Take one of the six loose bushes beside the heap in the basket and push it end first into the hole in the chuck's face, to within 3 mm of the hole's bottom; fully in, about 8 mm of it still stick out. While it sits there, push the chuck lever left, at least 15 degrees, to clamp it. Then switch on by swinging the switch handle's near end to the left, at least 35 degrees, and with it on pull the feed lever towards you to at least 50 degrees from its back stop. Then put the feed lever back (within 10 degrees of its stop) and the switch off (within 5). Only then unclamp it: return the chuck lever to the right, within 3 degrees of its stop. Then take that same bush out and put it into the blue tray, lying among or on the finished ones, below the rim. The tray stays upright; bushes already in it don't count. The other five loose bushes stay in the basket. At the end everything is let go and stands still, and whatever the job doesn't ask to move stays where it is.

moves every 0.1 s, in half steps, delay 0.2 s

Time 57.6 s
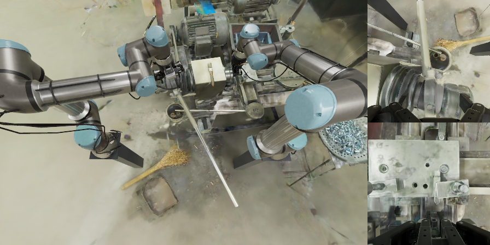C569 R571734412500600499515499401014 L483707383508600506406509467088

L598572360492484512500
L578560381493488509500
L555544410496490506500
L535528441497494503500
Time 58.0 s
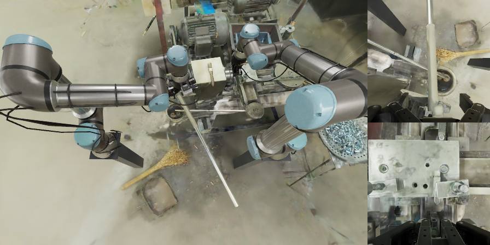C569 R571734412500600499515499401014 L497717366502600502408503460088

L519516467
L510508483
L505504491
L502502495
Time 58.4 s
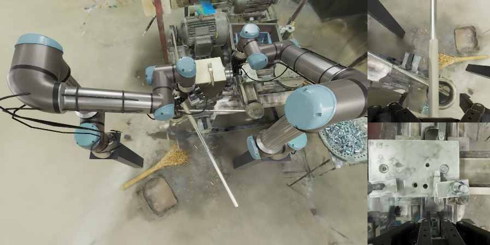C569 R571734412500600499515499401014 L502721358500600500410500457088

hold
hold
hold
hold
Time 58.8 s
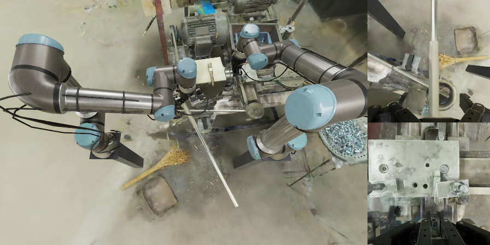C569 R571734412500600499515499401014 L502721357500600500410500457088

hold
L500512500501500502460
L498524501500500500460
L498536501500500500460
L497544499
L497542499500500500469
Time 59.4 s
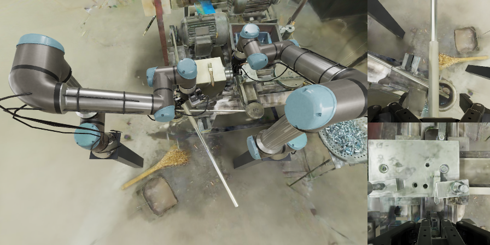C569 R571734412500600499515499401014 L502722356500600500410500457080

L497542499500500500485
L497544499500502500493
L497546499500502500493
L496548500
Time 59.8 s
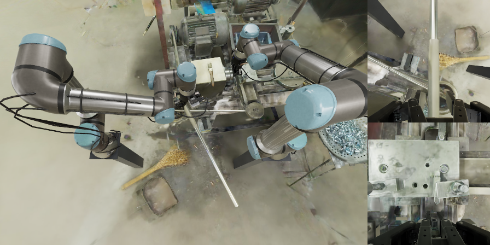C569 R571734412500600499515499401014 L502727356500600500410500457045

L497542499
L498542501
L498544501
L498546501
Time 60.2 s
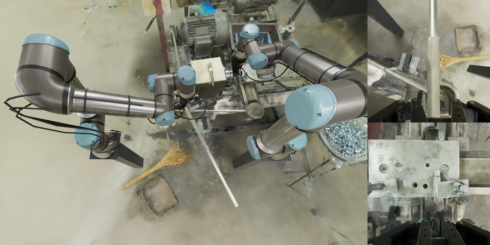C569 R571734412500600499515499401014 L502733356500600500409500458041

L498544501
L496532500
L493522498500502500500
L490512495500504500500
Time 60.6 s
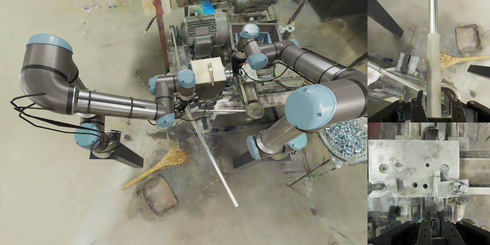C569 R571734412500600499515499401014 L502738356500600500409500458041

L487506494500506500500
L484502491500508500500
L479498491500510500500
L472498489500514500500
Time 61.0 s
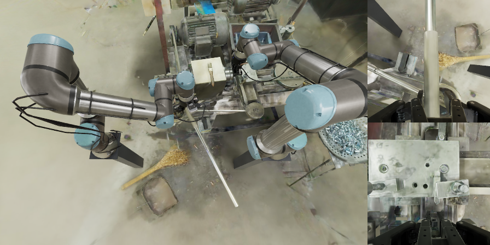C569 R571734412500600499515499401014 L500740356500600500409500459041

L464498486500518500500
L472498489500514500500
L468498489500516500500
L465498488500516500500
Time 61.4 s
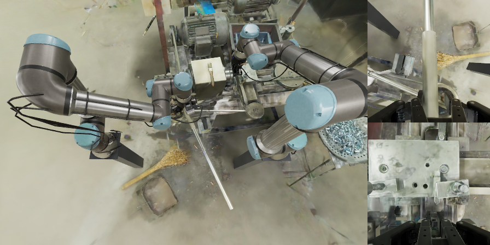C569 R571734412500600499515499401014 L497740355500600500407500464041

L461498488500518500500
L466498490500516500500
L464498491500516500500
L461498489500516500500
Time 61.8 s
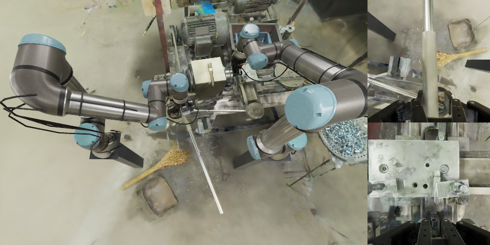C569 R571734412500600499515499401014 L493740353500600500405500470041

L460498490500518500500
L465498492500516500500
L463498493500516500500
L460498492500518500500
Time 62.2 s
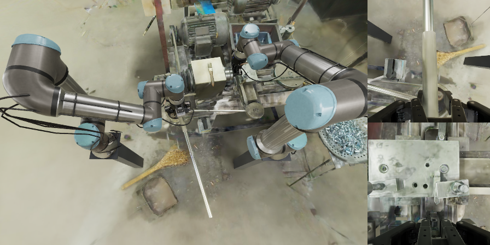C569 R571734412500600499515499401014 L489740352500600500403500476041

L458500493500518500500
L465500492500516500500
R499500503502500499514 L464500495500516500500
R501500502502500499512 L462500496500518500500
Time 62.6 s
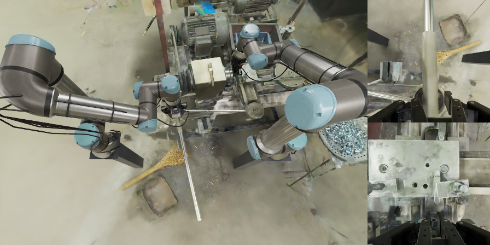C569 R571734412500600499515499401014 L484740351500600500401500483041

R501498502502500499512 L457498495500518500500
R501498502503500501512 L464498497500516500500
R501498502500500500511 L473498498500512500500
R502498499 L482498498500508500500
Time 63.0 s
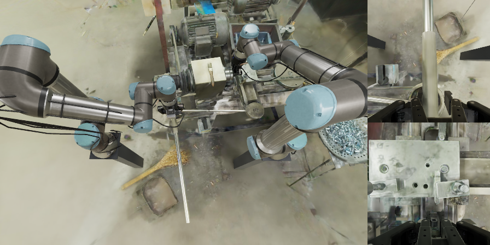C569 R571734412500600499515499401021 L480740350500600500400500490041

R503498501 L491500499
R505498502 L496500500
R508486503 L500488500
R510474503 L504476500
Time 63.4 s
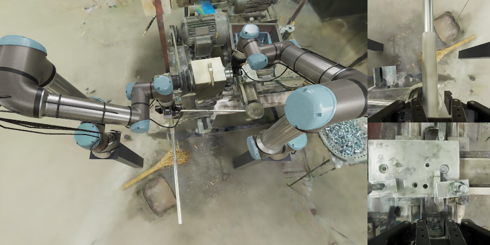C569 R571734412500600499515499401026 L477740350500600500400500494041

R510444505 L509446501500498500500
R512416504 L513420501
R510392505 L512394502500496500500
R508374503 L509378501500494500500
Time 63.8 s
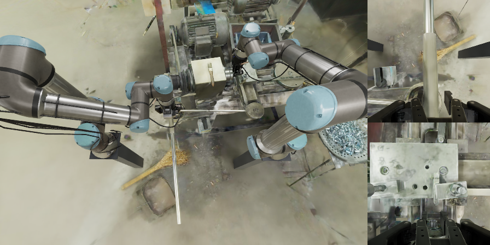C569 R572731412500600499515499401026 L477738350499600500400499494041

R505398502 L504400500
R503426501 L503428501
R503456501 L501458502
R503476501 L500478500
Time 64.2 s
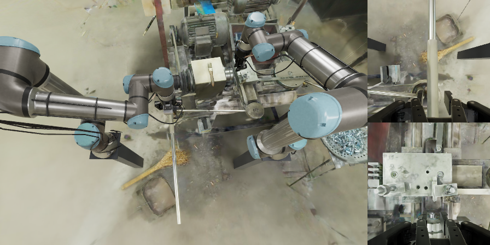C569 R573719413500600499515499401026 L479725350499600500400499492041

R501488502 L500488500
L500492500
R501504502 L503494501
R500508500 L503496501
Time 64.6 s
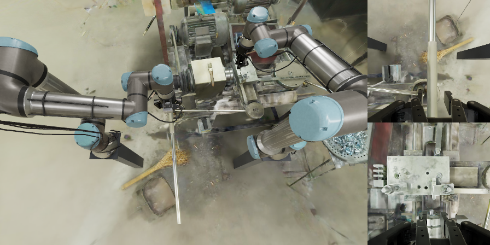C569 R573714413500600499515499401026 L479722350499600500400499492041

R500510500
R500510500
R500510500
R500510500
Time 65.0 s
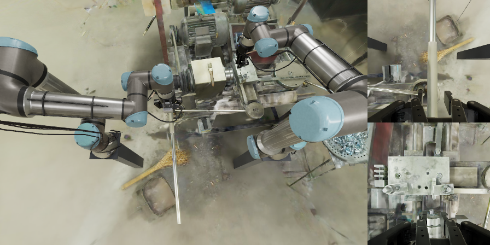C569 R573713413500600499515499401026 L479721350499600500400499492041

R500510500
R500510500
R500508500
R500506500
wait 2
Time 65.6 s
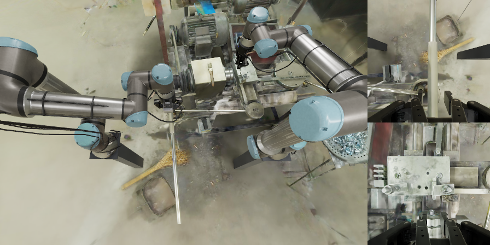C569 R573714413500600500515499401026 L479721350499600500400499491041

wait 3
R509500505
R534506521501504502500
R573514544501510502500
R624526569501518502500
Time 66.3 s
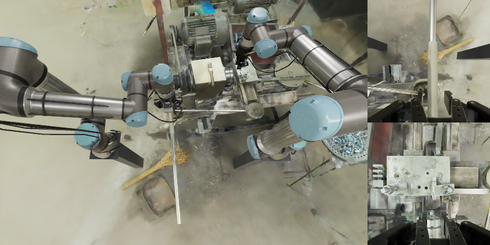C569 R574715413500600499515499401026 L479721350499600500400499492041

R678540587500524500500
R734550597500530500500
R695542576500526500500
R734550569500530500500
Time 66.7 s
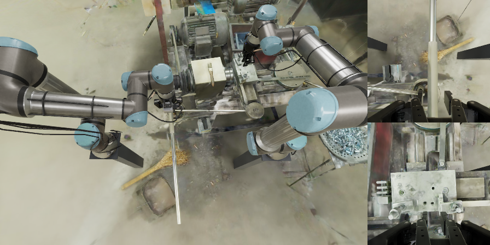C569 R587718420500600500509500400026 L479721350499600500400499492041

R771556554500534500500
R722546539500526500500
R765554524500532500500
R698540510500522500500
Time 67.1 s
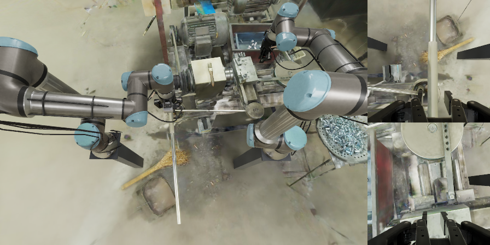C569 R614723429500600500496500400026 L479721350499600500400499492041

R742550493500528500500
R780556469500534500500
R732548467500528500500
R761554442500532500500
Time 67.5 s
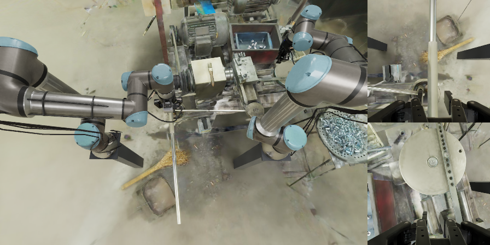C569 R643729432500600500485499401026 L479721350499600500400499492041

R768556416500532500500
R712546427500526500500
R719548407500528500500
R710546394500528500500
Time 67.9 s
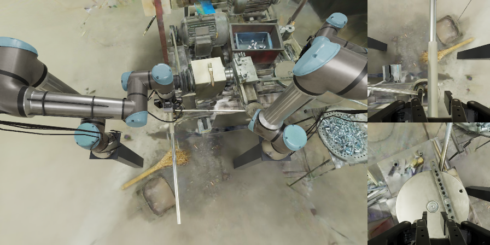C569 R674735426500600500472499404026 L479721350499600500400499492041

R700546385500526500500
R677542387500524500500
R634532409500518500500
R587522438500512500500
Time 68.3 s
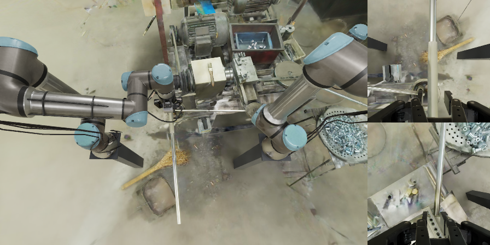C569 R699741414500600500461499408026 L479721350499600500400499492041

R550514463500508500500
R524508480
R512504491
R505502496
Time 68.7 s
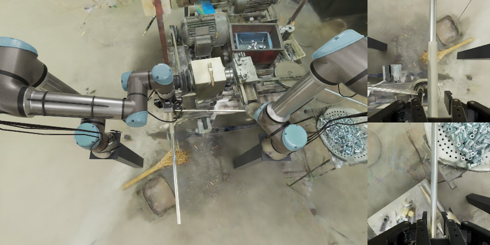C569 R712744405500600500456499410026 L479721350499600500400499492041

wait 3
L506502500
L527512502503504503500
L556528506509508507500
L594550508513514512500
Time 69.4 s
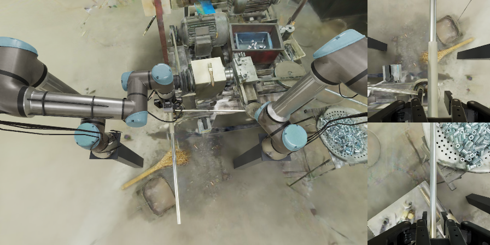C569 R713744405500600500455499411026 L479721350499600500400499492041

L630576507517518517500
L659606506521524522500
L680638500525528525500
L692670495528530528500
